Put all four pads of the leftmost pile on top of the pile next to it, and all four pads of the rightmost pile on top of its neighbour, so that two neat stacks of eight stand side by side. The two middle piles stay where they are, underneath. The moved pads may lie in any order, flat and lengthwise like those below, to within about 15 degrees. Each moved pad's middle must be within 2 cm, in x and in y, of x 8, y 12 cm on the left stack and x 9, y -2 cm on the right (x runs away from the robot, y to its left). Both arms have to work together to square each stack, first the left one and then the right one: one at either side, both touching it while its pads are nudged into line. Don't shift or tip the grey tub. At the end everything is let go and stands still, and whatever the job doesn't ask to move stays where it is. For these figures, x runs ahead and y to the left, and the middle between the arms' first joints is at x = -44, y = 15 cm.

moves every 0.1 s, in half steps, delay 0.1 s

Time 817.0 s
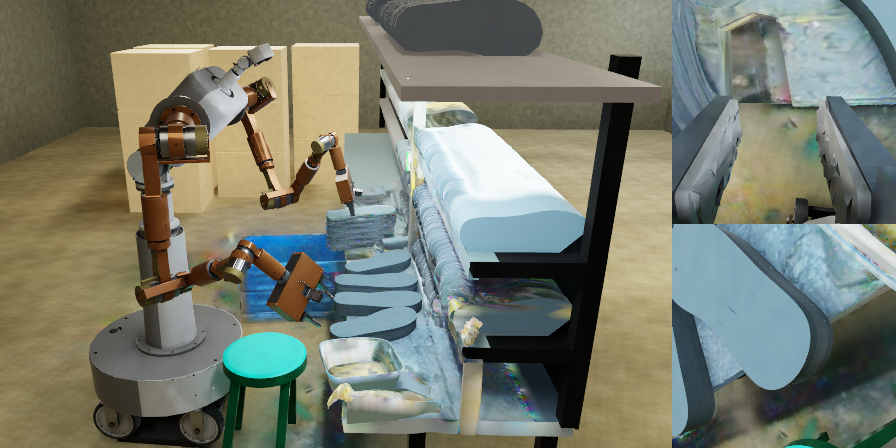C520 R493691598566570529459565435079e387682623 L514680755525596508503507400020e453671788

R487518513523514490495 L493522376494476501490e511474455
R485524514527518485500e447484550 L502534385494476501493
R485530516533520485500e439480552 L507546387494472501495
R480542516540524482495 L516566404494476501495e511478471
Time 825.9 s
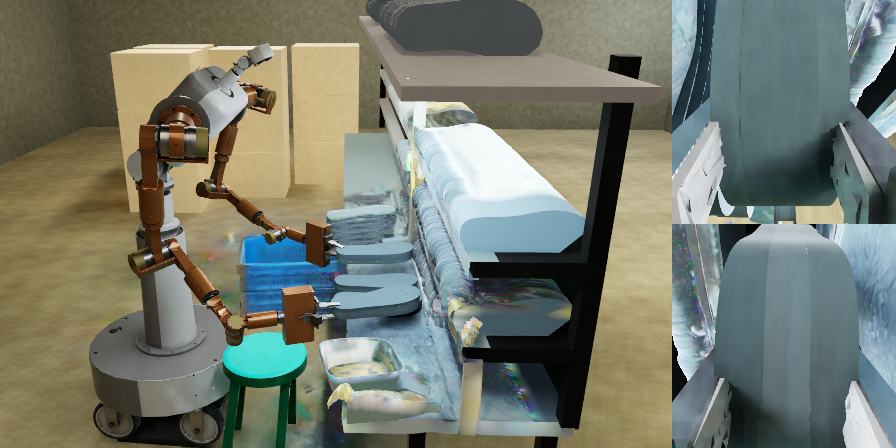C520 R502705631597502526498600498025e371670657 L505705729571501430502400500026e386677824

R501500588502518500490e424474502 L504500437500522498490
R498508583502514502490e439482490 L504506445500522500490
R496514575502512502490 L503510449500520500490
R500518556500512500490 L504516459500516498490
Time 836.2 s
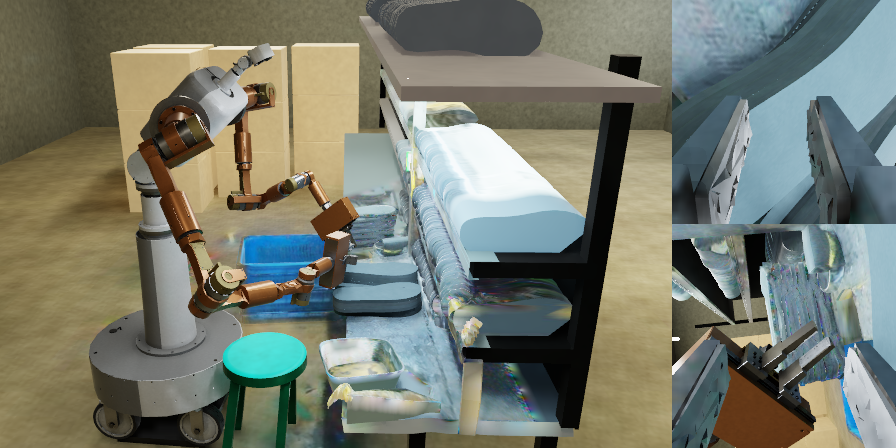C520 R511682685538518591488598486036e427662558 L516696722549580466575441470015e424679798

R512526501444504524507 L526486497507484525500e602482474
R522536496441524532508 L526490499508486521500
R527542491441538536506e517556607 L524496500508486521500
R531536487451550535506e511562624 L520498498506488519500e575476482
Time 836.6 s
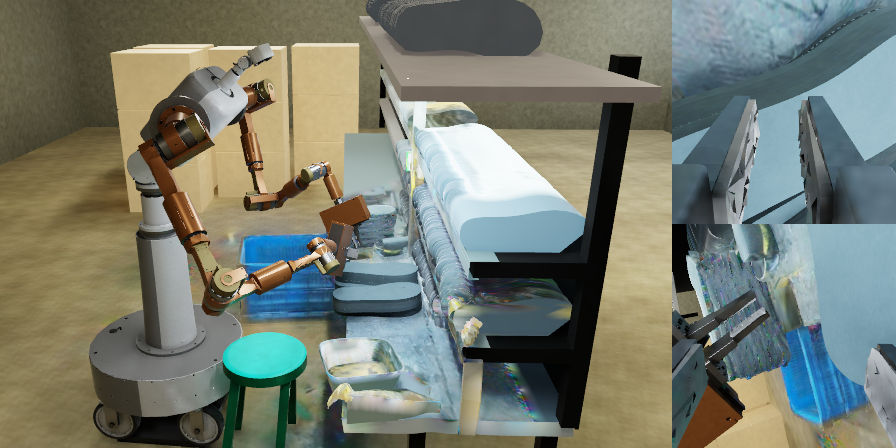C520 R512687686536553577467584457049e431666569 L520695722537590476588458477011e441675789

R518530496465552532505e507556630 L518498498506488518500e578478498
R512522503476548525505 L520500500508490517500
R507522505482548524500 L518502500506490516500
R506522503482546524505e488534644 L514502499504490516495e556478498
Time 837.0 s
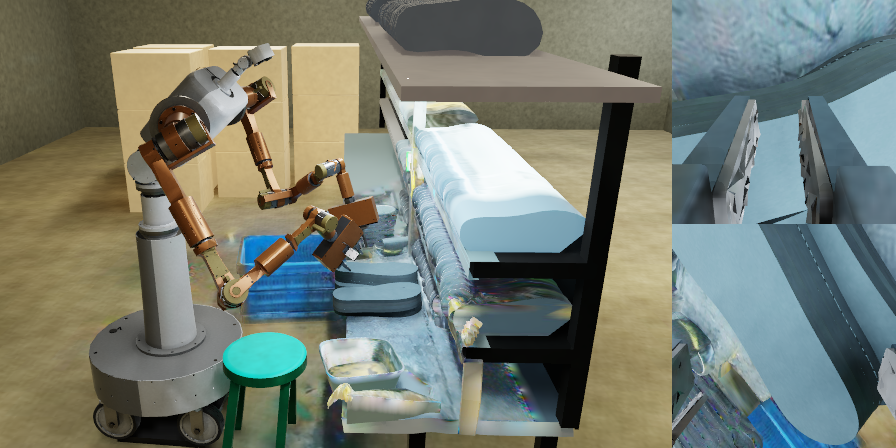C520 R515694685546576546433564461057e432676595 L524696722526595483594471483011e454670786

R503522510482546524505e481528665 L514502499506490516495e563476506
R497526512483546526505 L516502502508490515494
R501522510485546526500 L516502500506490516500
R499512510491526515500e479496611 L510500497501496508500e530484501
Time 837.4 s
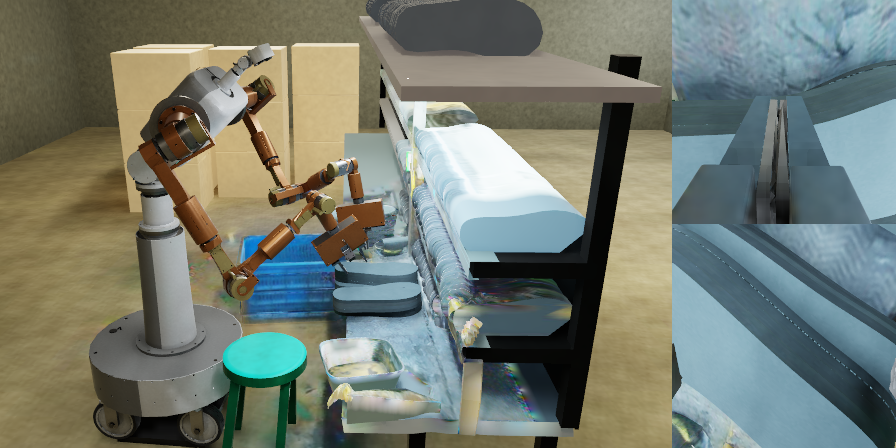C520 R517699685542589518413545481065e430680623 L527697722515598489598484490000e463665785

R499502506498506502500e488498535 Le517496510
hold
hold
hold
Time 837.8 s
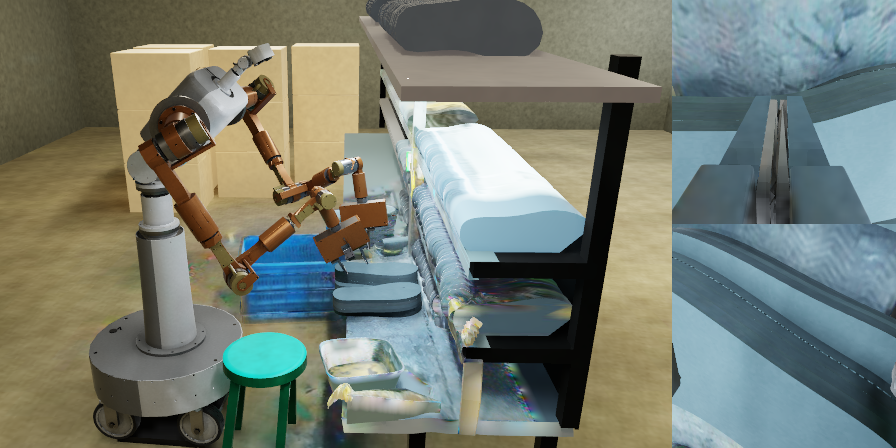C520 R516699686541590516411543484065e428679634 L527697722514598488598485490000e466664785

hold
R504520500501498506500 L502528498501500506500
R506540499501498512500 L505558493501498512500
R504550502501498510500e482500524 L503564494501500510500
R502556502501498506500e471502527 L502564496501500506500e516500520
R500558504 L502562498e515504527
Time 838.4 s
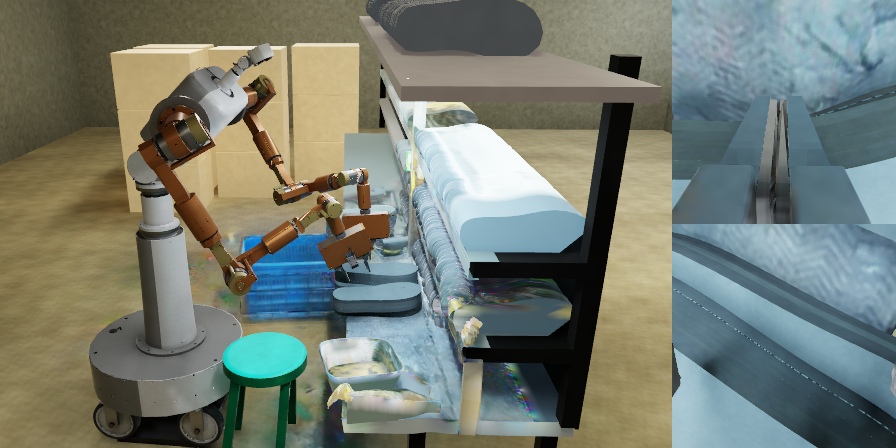C520 R517709686535592517409538482065e427679635 L528709720508599488599491491000e466664785

R498558504 L502558498
R501534508500494500500 L501534492
R503512514500488500500e492496525 L498512482
R505502508500504500500e484494540 L498502480500496500500e516490498
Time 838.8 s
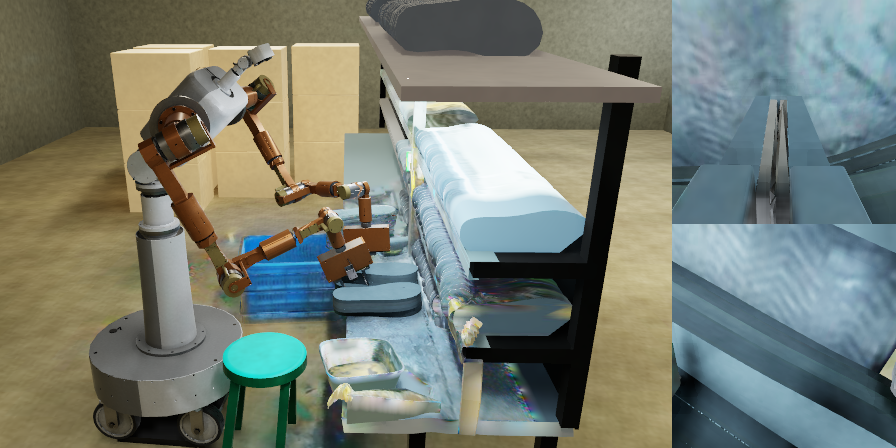C520 R518717687534592519410537478065e423680637 L528718719507599490599492491000e467664788

R502500500502520502500 L496498482500494500500e518490500
R502498496500524500500 L498498484500492500500
R501498494500526500500 L498498482500492500500
R502498496500526500500 L496498484500492500500
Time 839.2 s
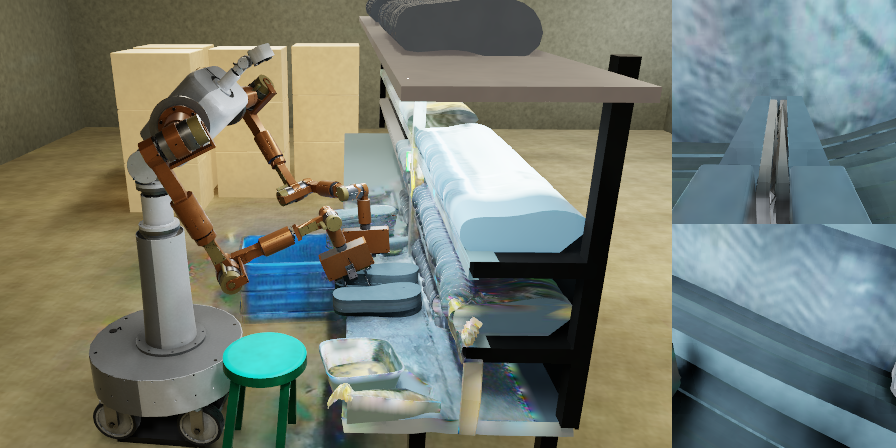C520 R518717686536592512407537495065e421679643 L527718715508599490600492497000e469663786

R502498498500524500500 L496498484500492500500
R500498500500514500500 L499498490
L500498496
hold
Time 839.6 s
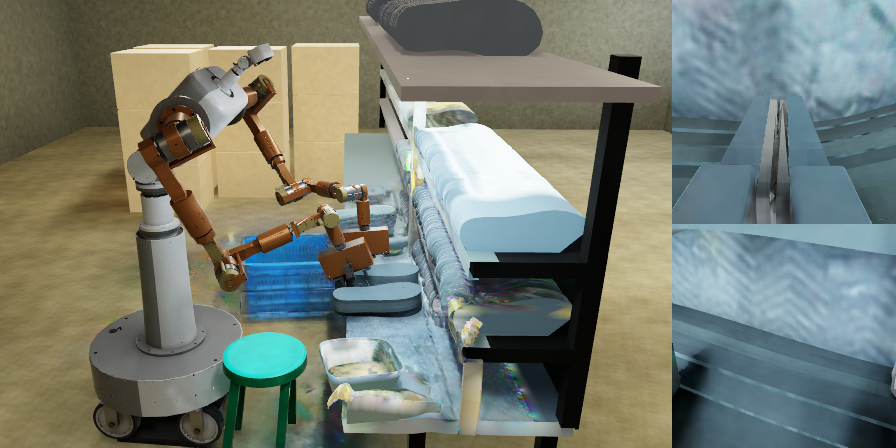C520 R518717685537592508407537505065e419678646 L527718714508599491600492501000e468662784

hold
hold
R499492490500506500500 L499492510
R496484480500512500500 L498484522
R497452486500508500500 L500454518
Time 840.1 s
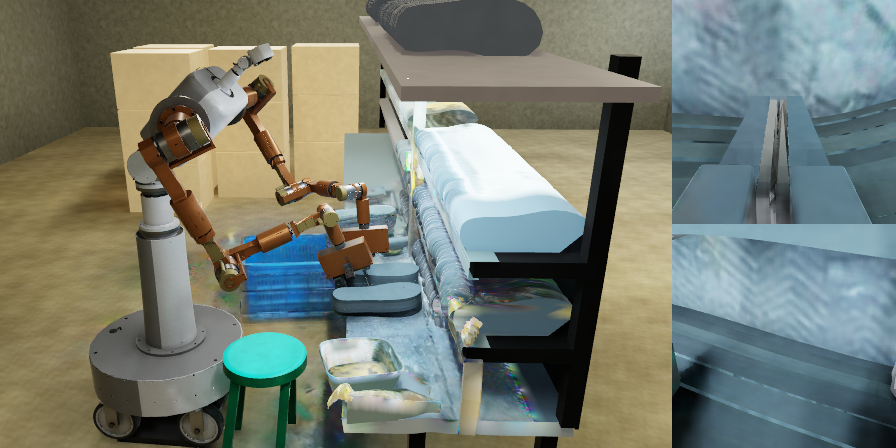C520 R518715684538592507408538508065e420678647 L527715714509599490600491500000e469662785

R502422496 L501424508
R506424479500502498493 L493428487500506496514
R510432459500500498493 L490434465497510490509
R517460434498498496483 L482466444497516486514
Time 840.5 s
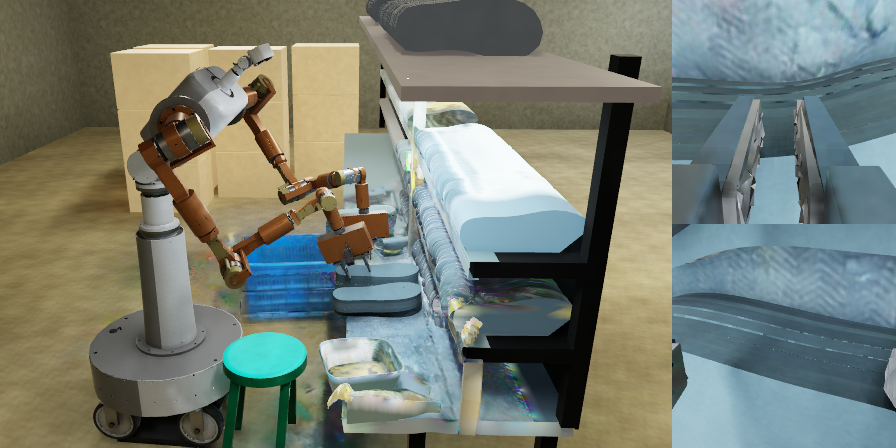C520 R518700680538592506408538509059e424677646 L525701712511599489599489497010e470660783

R520488418498496496484 L477492428496520482513
R521494411498494496480 L474500422494522481518
R519494410496496496483 L474500422494522481515
R519494410496496496479e504506457 L474500424496522482519e496492484
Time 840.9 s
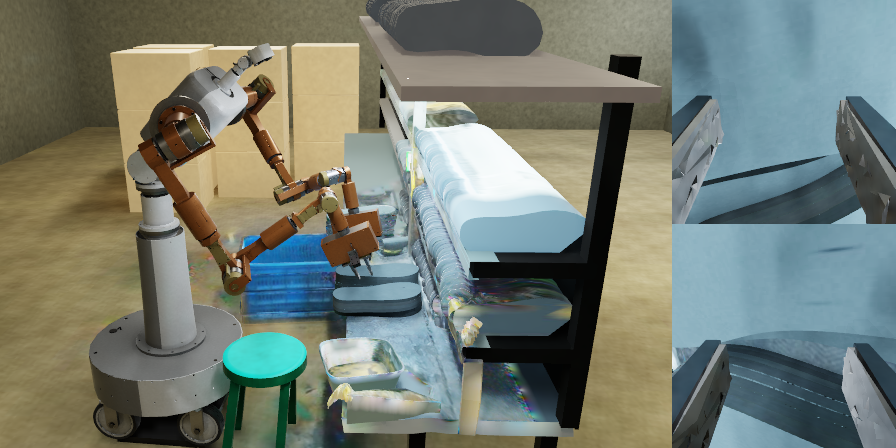C520 R523697662541591506409541505029e427679637 L521699696523596482595474482038e467659778

R519494412498494496484e502506458 L474500422496522482515e501488486
R518494418498496496482 L477500428496520482516
R516496422498496496485 L477500434496520482513
R509498453 L486500463497510490500
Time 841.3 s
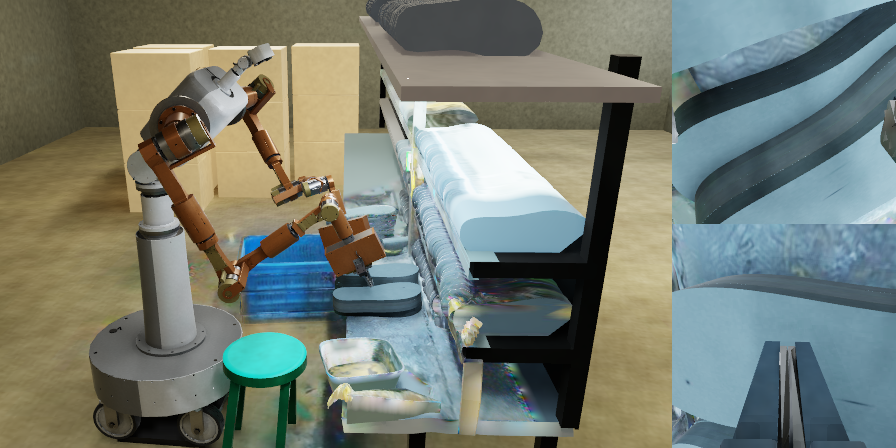C520 R527696644543590507410543500000e428679628 L515699680532591475586461468066e465658775

R503500486 L497500492e508496501
Le510496503
hold
hold
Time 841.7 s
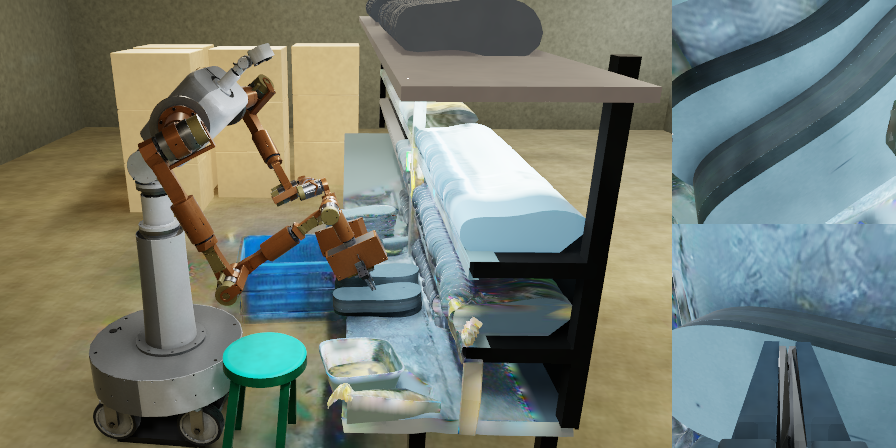C520 R527696642543590506410543500000e428680625 L514700679532591475586460467066e466657774

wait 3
R502528502501500506500 L504518498503502508500
R504558504501500510500 L505536493506502516500
R504566502501500510500 L505546491503502514500
R502566502501500508500 L505552493503502510500e520486498
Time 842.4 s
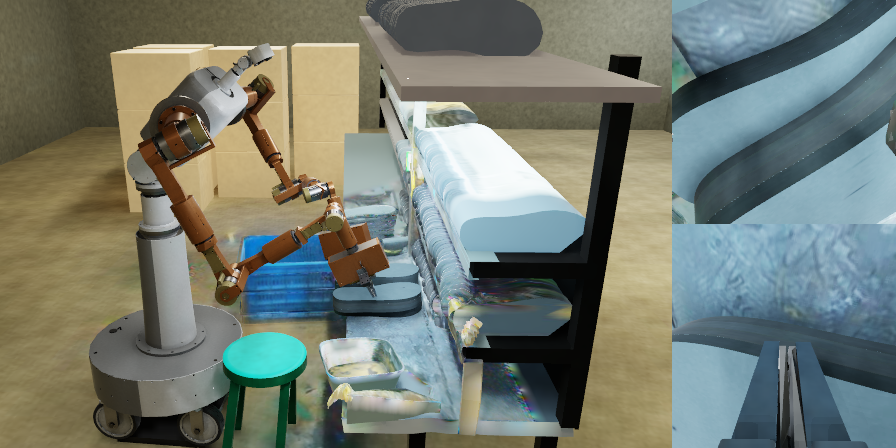C520 R528705642539592507408539500000e427680625 L516706678525594477588467466066e467655772

R500562504 L502554496e517492504
R498558504 L502554498
R499534510 L503534494500504500500
R498512518 L505512485500510500500
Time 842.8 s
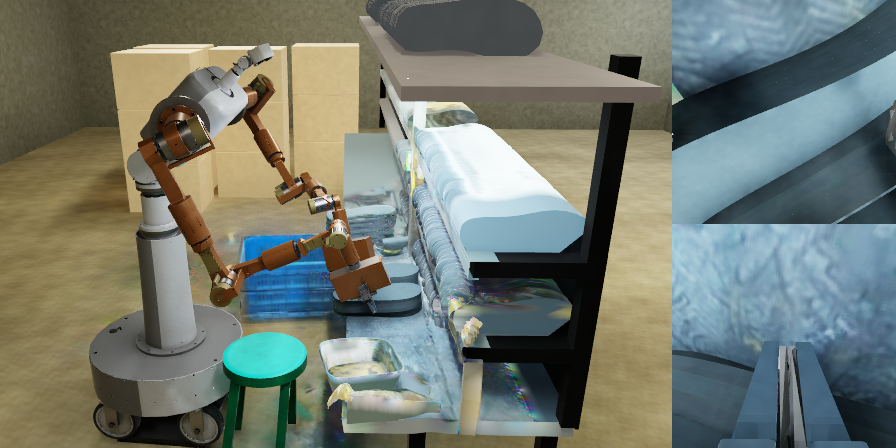C520 R528717643536593507407536500000e424681626 L517717677523595477588470464066e469653772

R498504518500506500500 L505502493500496500500e518488498
R498500518500510500500 L504498504500480500500e512492501
R498498520500510500500 L507498507500474498500
R496498521500510500500 L503498506500472498500
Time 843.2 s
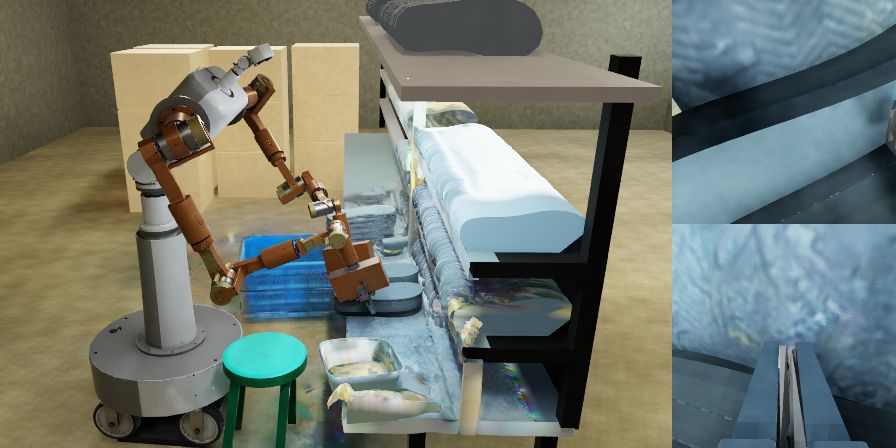C520 R528717646538593503407537506000e423680630 L517717678525595480592470474066e470652771

R496498519502508500500e489498533 L501500506500474500500
R496498519502508500500e489496533 L502498504500476500500
R496500519500510500500 L502498504498476500500
R496498519500510500500 L502498504498476500500
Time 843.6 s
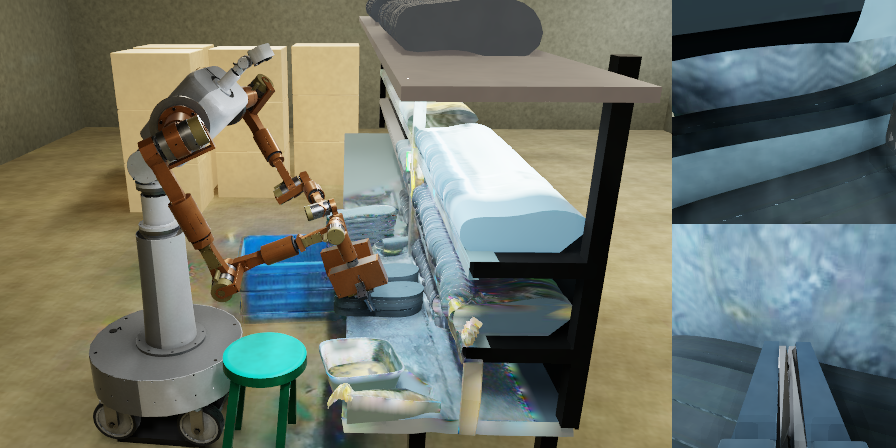C520 R527716649538592501408538513000e422680635 L518717679529595486595470493066e467652768

R497498512 L500498502500486500500e464506480
R498500504 L496500496
hold
hold
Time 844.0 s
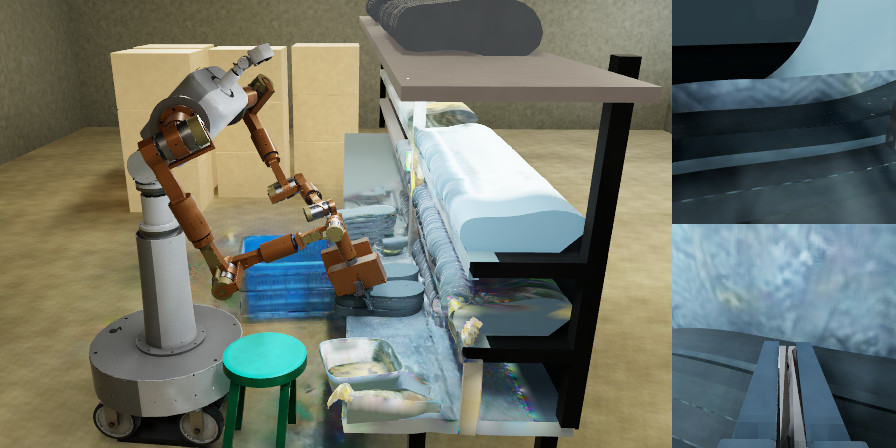C520 R527716651538593500409538515000e422680637 L518717680530595488595470499066e463653766

hold
R499492490 L497492508500496500500
R498484478 L496482519500488500500
R498452482 L495452511500492500500
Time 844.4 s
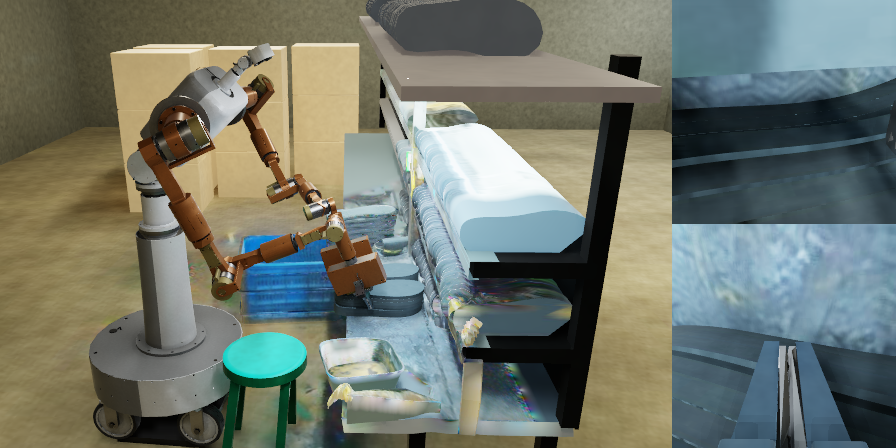C520 R526715650538593501408537515000e423680637 L518714681531594488595470503066e462653766

R499424492 L498428504
R490424497500498496514 L496422517500500496500
R478432496499494494509 L487426531499504494500
R461460496499492490514 L479454552501510492500
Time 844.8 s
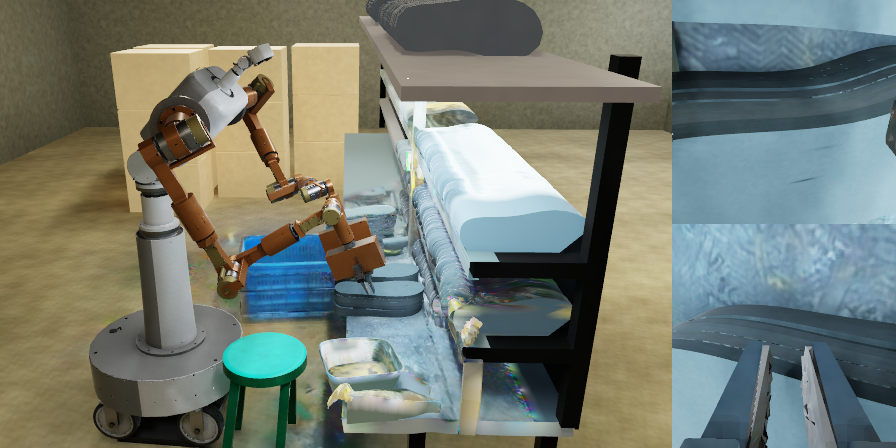C520 R524699649540592502409539513009e423679636 L517698684533594488595467502066e461656769

R450488499499490488513 L473482573503514492500e467554552
R444496500499490488518 L471486575503516490500e459556556
R443498498501490488515 L469488575503514490500
R443496498499490488518 L469486575501514490500
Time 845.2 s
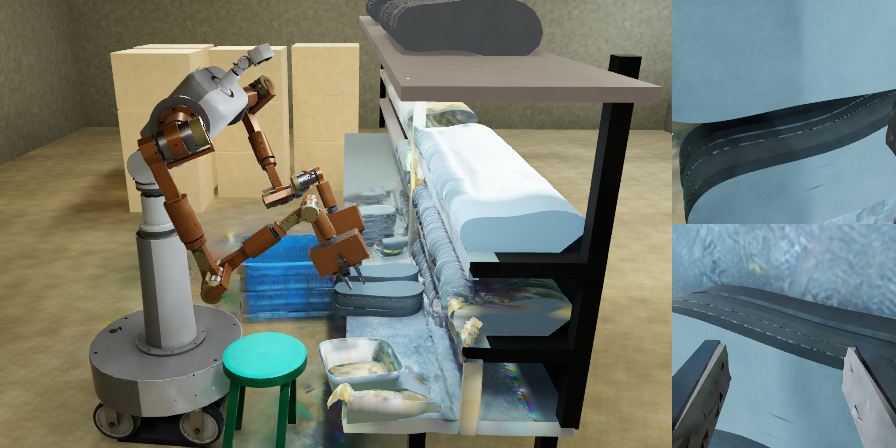C520 R513696649548587505412548506037e411682633 L511693699538591485591460491066e457665780

R441496498499490488515e420508482 L471486573501516490500
R448496499499490490517 L473486573503516490500
R447498497499490490514 L473486567503514492500
R470500497499494494500 L486496540502506496500e481516530
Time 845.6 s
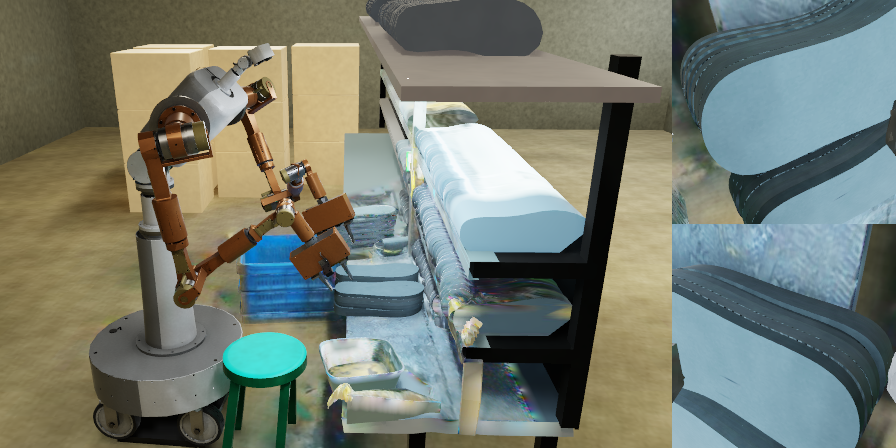C520 R502695649556583509417556499066e397683629 L505689714543588482586454479066e453672792

R490504497 L497502510e486506505
hold
hold
hold
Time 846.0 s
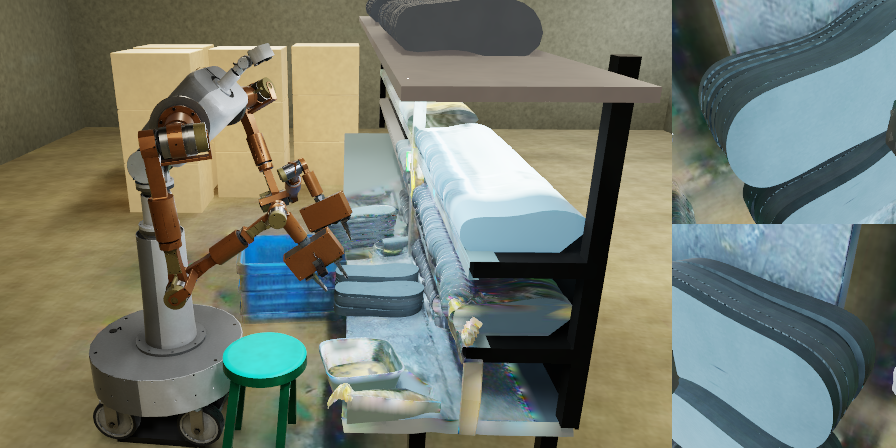C520 R500695649555583509417556498066e392683627 L504690716544588482586453479066e452674795

hold
hold
hold
hold
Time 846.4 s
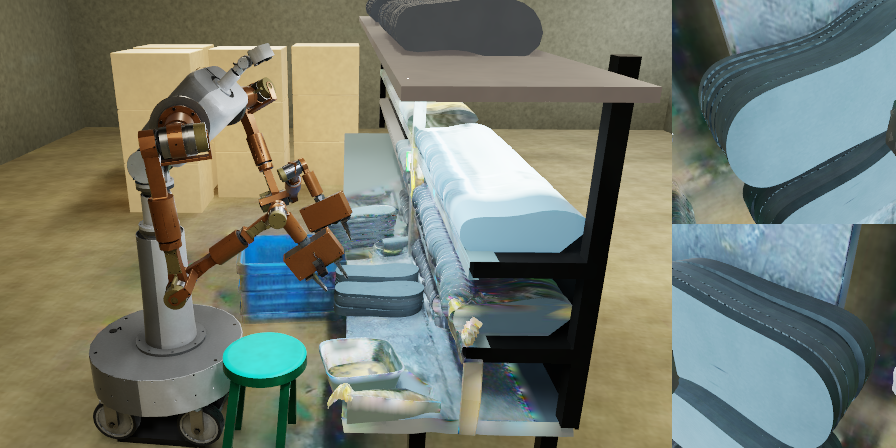C520 R500695649556583509417556498066e392683627 L504690716544588482586453479066e452674795

hold
hold
hold
hold
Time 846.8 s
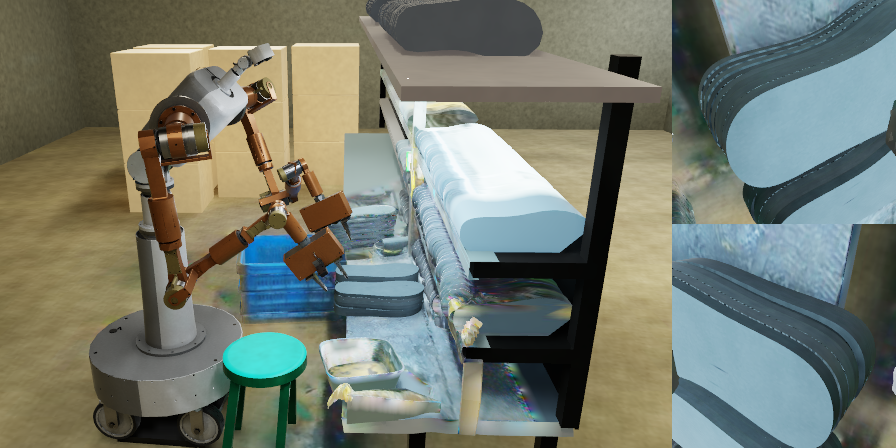C520 R500695649556583509417556498066e392683627 L504690716544588482586453479066e452674795

hold
hold
hold
hold
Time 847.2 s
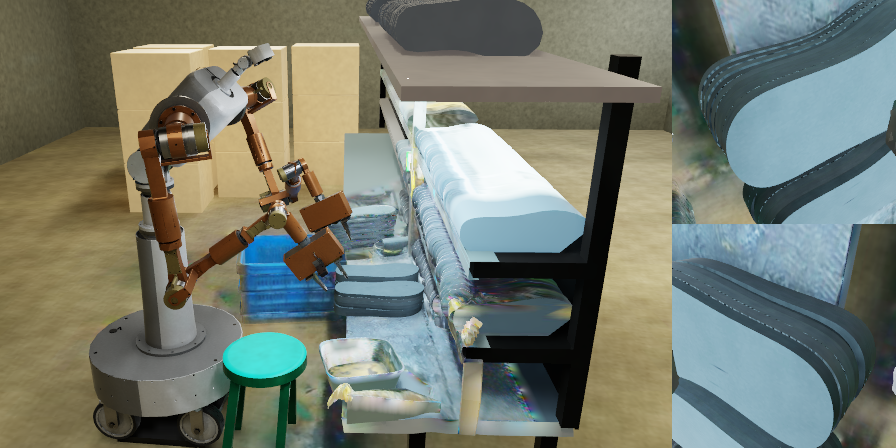C520 R500695649556583509417556498066e392683627 L504690716544588482586453479066e452674795

done
